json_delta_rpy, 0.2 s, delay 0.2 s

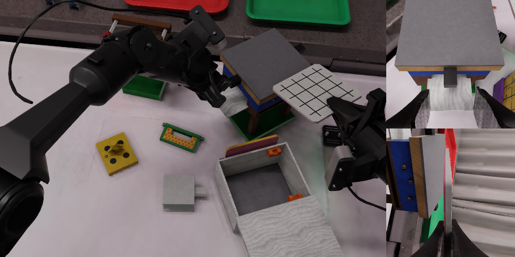R 379 -175 234, 83 51 -23, 19 13 97, 5. L 439 18 207, 43 -56 -71, -80 -60 0, 41. Camera 2 15 752, 51 6 -86, 11 -99 0

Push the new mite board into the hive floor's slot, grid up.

{"right": {"position": {"x": -2.7, "y": 0.1, "z": -21.8}, "rotation": {"roll": -1.6, "pitch": 2.2, "yaw": 2.0}, "grip": 0.00}, "left": {"grip": 0.40}}
